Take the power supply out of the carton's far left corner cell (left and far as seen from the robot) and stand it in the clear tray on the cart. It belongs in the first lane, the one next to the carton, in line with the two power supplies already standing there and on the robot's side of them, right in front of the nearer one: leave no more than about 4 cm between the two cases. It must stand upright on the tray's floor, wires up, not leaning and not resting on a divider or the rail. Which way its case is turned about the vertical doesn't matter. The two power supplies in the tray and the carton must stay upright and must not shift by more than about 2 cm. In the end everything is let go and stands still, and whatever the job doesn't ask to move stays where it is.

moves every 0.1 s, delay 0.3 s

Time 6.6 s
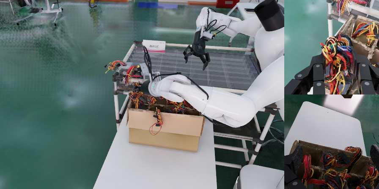C536 R568647505475541412408461508096e642617593 L496660489468550581592498538033e574612384

R500506505511493507500e489477502 L501459504
R499503504509494506500e492476503 L501461505
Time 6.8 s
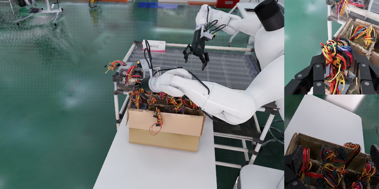C536 R567648506476545414410457502096e640614593 L495653490468549581593498538033e573610384

R495500507509495506500 L501462505
R495501509511494507500 L501460504
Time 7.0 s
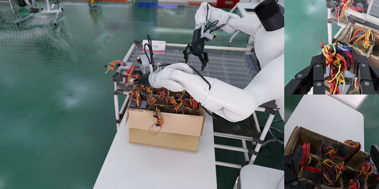C536 R567650507479551417412453493096e638611594 L496647490468550581593498538033e573606384

R497502506509494506500 L501462506
R497502507509494506500e492477499 L502462506
